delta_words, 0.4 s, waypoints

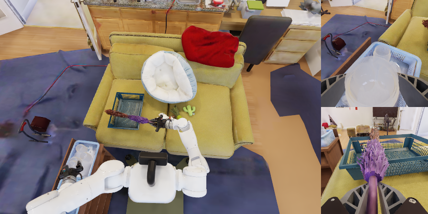R -88 1302 587, -89 37 25, 27 0 96, 14. L -590 1200 235, -31 62 72, 92 1 38, 64. Camera 1403, 0 87 49, 100 0 0

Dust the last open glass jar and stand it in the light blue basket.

R right 5 up 4 near 3 tipaway 0 open 23 L left 1 down 70 away 1 tipaway 0 close 41
